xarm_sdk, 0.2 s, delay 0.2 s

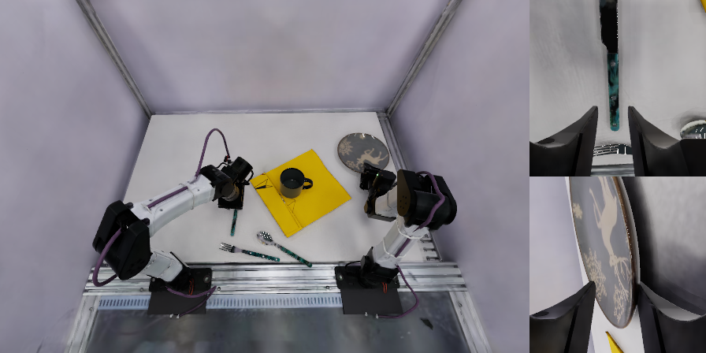R 403 -388 28, 85 -33 -40, -41 4 -91, 38. L 231 135 77, 32 -2 -95, -11 -99 -1, 28. Camera -110 14 855, 51 1 -86, -1 -100 -2
right.set_servo_cartesian([403.0, -388.3, 27.9, -113.9, -6.0, -108.8])
right.set_gripper_position(358)
left.set_servo_cartesian([230.7, 134.8, 77.1, -179.2, -18.5, -6.5])
left.set_gripper_position(268)

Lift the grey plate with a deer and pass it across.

right.set_servo_cartesian([401.1, -391.6, 24.0, -114.9, -6.3, -109.7])
right.set_gripper_position(355)
left.set_servo_cartesian([231.4, 134.1, 86.3, -179.8, -19.3, -6.3])
